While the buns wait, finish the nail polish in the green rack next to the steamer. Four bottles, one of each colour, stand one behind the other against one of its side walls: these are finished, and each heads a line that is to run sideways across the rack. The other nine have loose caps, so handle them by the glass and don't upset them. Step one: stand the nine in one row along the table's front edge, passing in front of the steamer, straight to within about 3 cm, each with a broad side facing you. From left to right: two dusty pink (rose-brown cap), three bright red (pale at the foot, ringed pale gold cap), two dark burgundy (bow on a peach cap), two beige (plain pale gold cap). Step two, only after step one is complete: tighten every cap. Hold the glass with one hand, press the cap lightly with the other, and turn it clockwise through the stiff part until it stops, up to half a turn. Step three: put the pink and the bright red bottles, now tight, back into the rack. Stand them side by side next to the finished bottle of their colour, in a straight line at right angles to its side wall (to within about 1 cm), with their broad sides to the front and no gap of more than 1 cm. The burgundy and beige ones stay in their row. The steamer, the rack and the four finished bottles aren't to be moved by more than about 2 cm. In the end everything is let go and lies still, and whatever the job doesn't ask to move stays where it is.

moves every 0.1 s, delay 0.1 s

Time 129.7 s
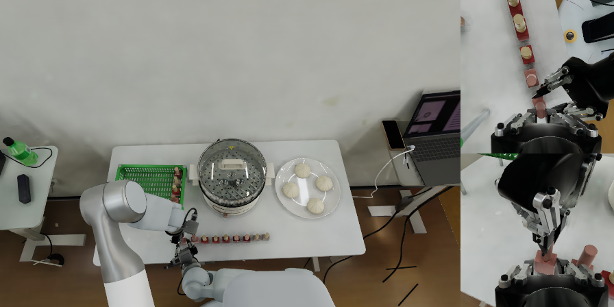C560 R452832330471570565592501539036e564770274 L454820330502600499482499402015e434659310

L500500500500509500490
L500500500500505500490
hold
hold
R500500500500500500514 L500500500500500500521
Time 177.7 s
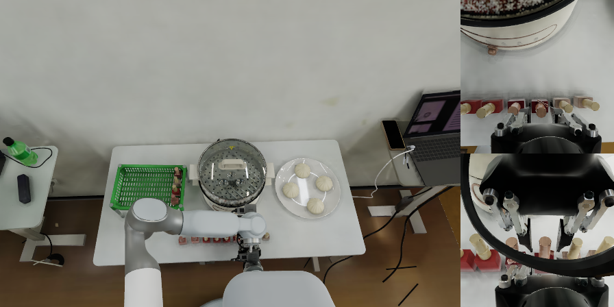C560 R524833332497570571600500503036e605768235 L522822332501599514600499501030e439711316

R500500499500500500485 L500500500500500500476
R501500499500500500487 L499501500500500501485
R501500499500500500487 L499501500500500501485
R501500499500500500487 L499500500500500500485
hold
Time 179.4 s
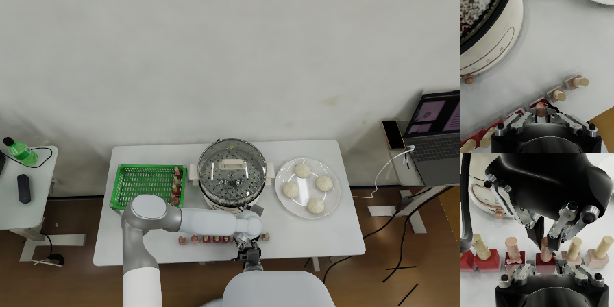C560 R524833332498570571600500503031e605768235 L523822332508599512587499451016e439705317

L498502501500519500490e511475505
L498502501501520501490
L498502501501519501490
L498502501500519501490
L498501501500519500490e514476503
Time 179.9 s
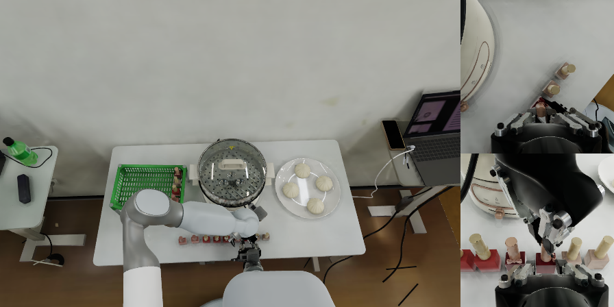C560 R524833332497570571600500503031e605768235 L524822332512599508564499423016e442696319

L498501501500519500490e518472503
L497500501501520501490
L498501501500519501490
L499502501500519501490
L499503501500519500490e520482500
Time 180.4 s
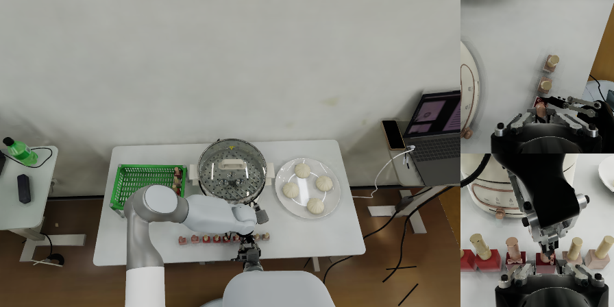C560 R524833332497570571600501503031e605769235 L524822332514599504533499406015e448688319

L499502501500520500490e521481500
L498501501501520500490
L499500501501519500490
L499500501500520501490
L499501501500520501490
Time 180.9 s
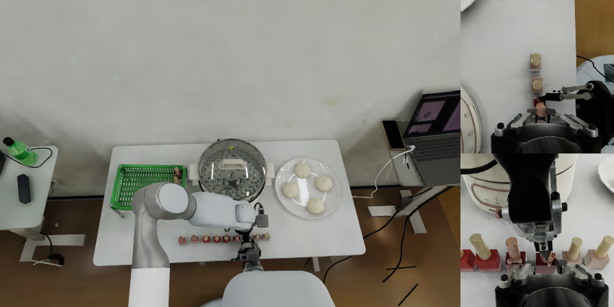C560 R524833332497570571600501503031e605769235 L525823332515599499498499400015e455681319

L499502501500519500490e501505501
L500503500500519500490
L500503500500519500490
L499502500500519500490e497508501
L499500500500519500490e496508501
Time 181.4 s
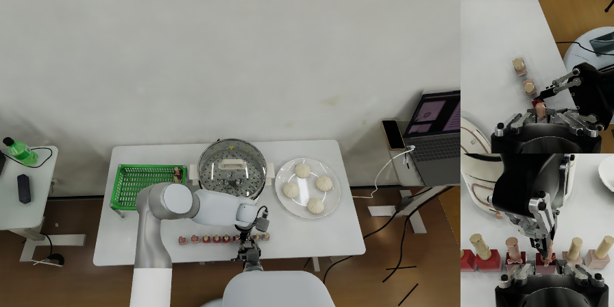C560 R524833332497570571600501503031e605769235 L525823332513599494462499408015e457681319

L499500500500519500490
L500501500500519500490
L499501500500520501490e498509501
L500502500500519501490e496513501
L500504500500519500490
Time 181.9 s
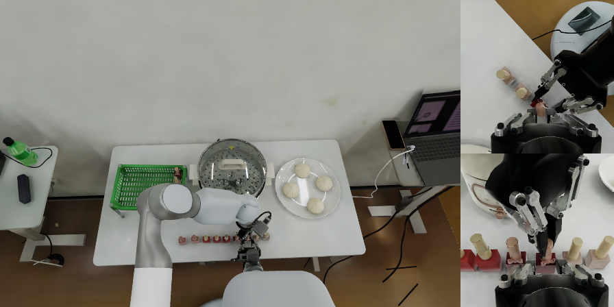C560 R524833332497570571600501503031e605769235 L525823332510599490431499427015e457684320

L500504500500519500490
L499502500500520500490e498510501
L499499500500519500490e495510501
L499499500500519500490
L500500500500500500490
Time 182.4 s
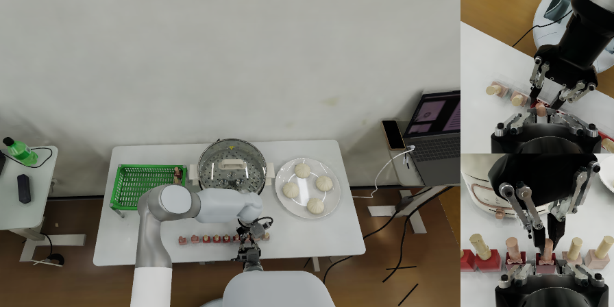C560 R524833332497570571600501503031e605769235 L526823331506599487410500456016e456688320

L500500500500500500490
L500500500500504500490
L500500500500503500490
hold
hold
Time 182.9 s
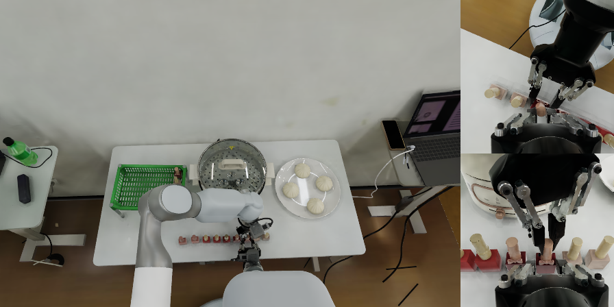C560 R524833332497570571600501503031e605769235 L526823331506599487409500458015e456688320

hold
R500500500500500500514 L500500500500501500521
R500500500500500500507 L500500500500501500521
L500500500500500500518
L501499500500500500505
hold
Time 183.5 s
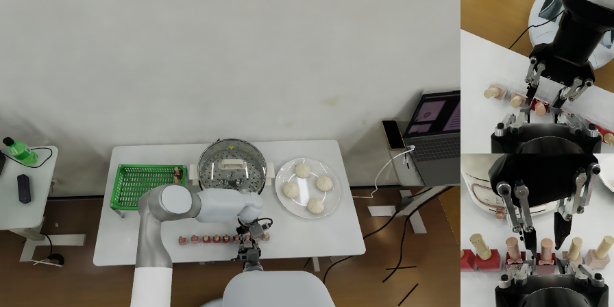C560 R524833332497570571600501503038e605769235 L525823331506599487409500459035e456688320

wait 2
R500498498 L500500500500492500500
R501497496 L500500500500484500500
R501497494 L500500498500482500500e478519500
R501498493 L501501497499483500500e475523499
R501498493 L503501494498482498500
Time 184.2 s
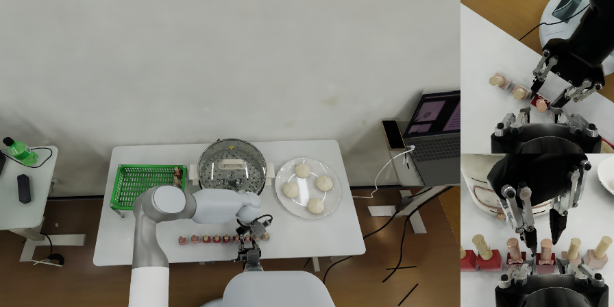C560 R524831331497570571600501503037e605768234 L525823333507599489420500441035e452691320

R501498493 L502501496499482499500
R501498493 L501500497500482500500
R501498493 L502500497500482500500
R502498493 L501501497499482499500e487512497
R503498493 L501501497499482499500
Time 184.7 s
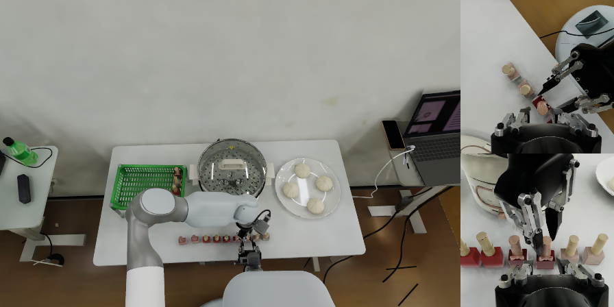C560 R524830329497570571600501503037e606768233 L525822333511599492444500417035e445697319

R504499494501500500500 L500501497499482499500
R506500495 L502500497500483499500
R507502496501500499500 L501501497500482500500e502491501
R507501498502500499500 L502501496499482500500e516472505
R507502497 L503499503501483500500
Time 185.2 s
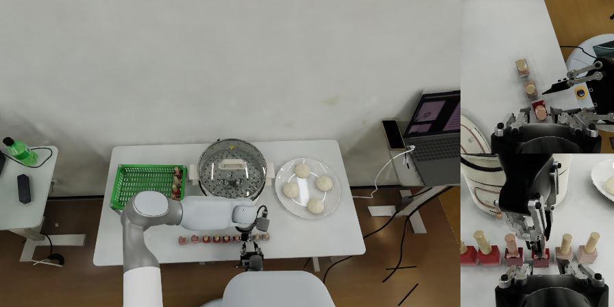C560 R526829327497568573600501503037e609766231 L526823332515599495475499403035e441700318

R508503497501500500500 L508499504501483498500
R508502498502500500500 L513499500500482496500
R508502498 L514499500500482496500e507495501
R508503497501500499500 L515499500499482497500e506498501
R508502498502500500500 L516498501500483497500
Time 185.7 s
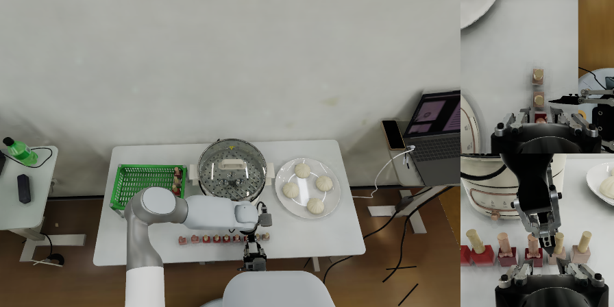C560 R529829327497566575600501503037e612764230 L532822333521598501509500400035e446694319

R508503498 L509499500500482498500
R509504498501500499500 L503501496499482499500e500501500
R508503499 L500501497499483499500e505495501
R508503498501500499500 L499500500501484500500
R508503499 L498500500501483501500
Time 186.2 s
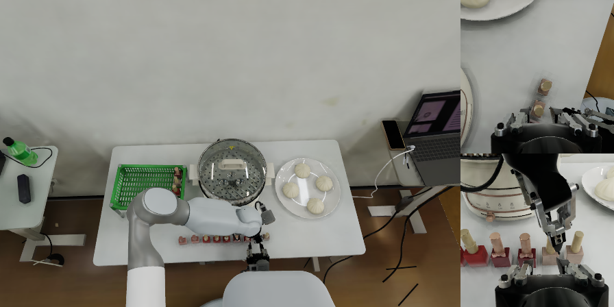C560 R532829327497564577600501503037e614762229 L534822334522597509541499409035e447695319

R508505500 L501501497499483500500e505499501
R506505502 L501501497499483499500e506498501
R506505504 L498500501501483500500
R504504506 L499500499500483500500
R503503508 L501501496499483500500
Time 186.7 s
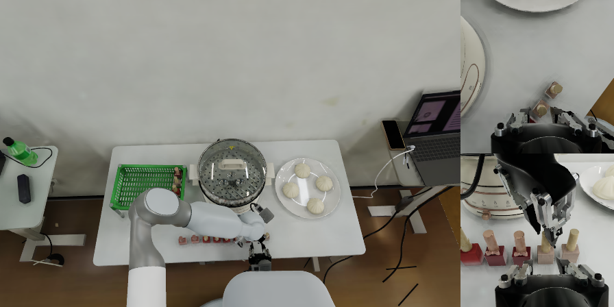C560 R534831328497564577600501503037e615762229 L533822334518597516568500427035e448696319

R502503508 L501501497500483500500
R501503507 L501501497500483500500
R500503507 L501501497499483500500
R500503507 L501500497499483499500e498518498
R500503508 L501500498500482499500e497519497
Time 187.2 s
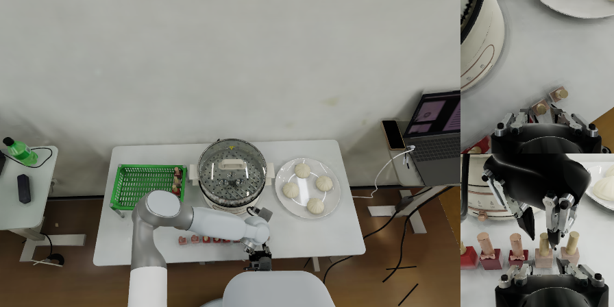C560 R535832331498563577600500503037e615762231 L533821334512597521588500452035e448701319

R500503507 L501502497499482500500
R500502505 L502501497499490500500
R500501503 L502500499
hold
hold
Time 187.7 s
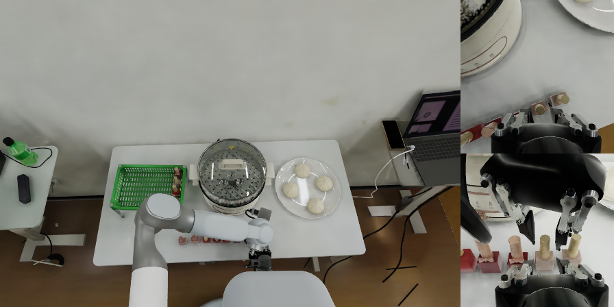C560 R535833333498563577600500503037e614763232 L533822333508597522595499469035e448706319

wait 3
R500500500500500500480 L499501499500500500465
R500500500500500500480 L500500499500500500465
R500500500500500500486 L500500500500500500476
R501500500500500500489 L500500500500500500487
R501500500500500500489 L500500500500500500487
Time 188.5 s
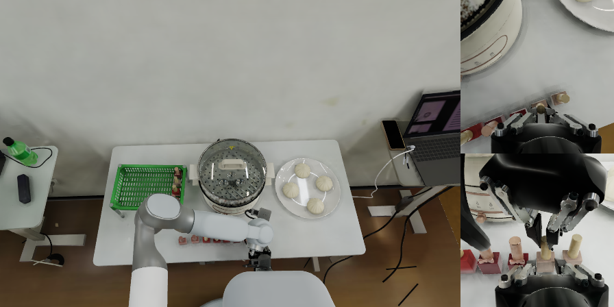C560 R534833333497563577600501503029e614763232 L533822333508597522595499469014e448706318

R501500500500501500489 L500500500500500500487
L500500500
L499500500
L499500500
hold
L500501500500509500490
L500502501500517500490
L499503501500519500490
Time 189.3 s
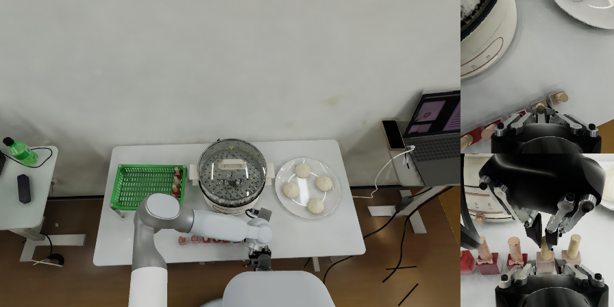C560 R535833333498563577600500502029e614763232 L534822333510597521592499461014e448705319

L498504500500519501490
R498500499 L497504499500520501490
R498500499 L497503499500520501490
R498500499 L497501499500519500490
R498500499 L497500498500519501490
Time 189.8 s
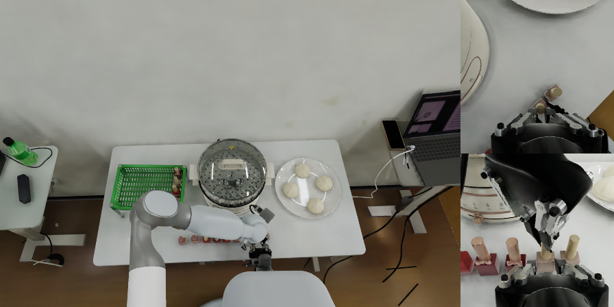C560 R535833333499563577600500502029e614763232 L534822334518597517572499431014e447700319

R498500499 L497500498499519501490
L498500499499520501490
L499502500500519500490e512480502
L500503499500519500490e516479502
L500504500500520501490
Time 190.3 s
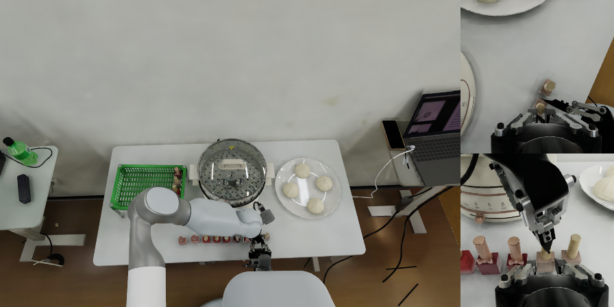C560 R535833333498563577600500502029e614763232 L534822334522597510544499410014e448693320

L499503499500520501490
L498501499500520500490
L497498498500519500490
L498499498500519501490
L500500500500500500490
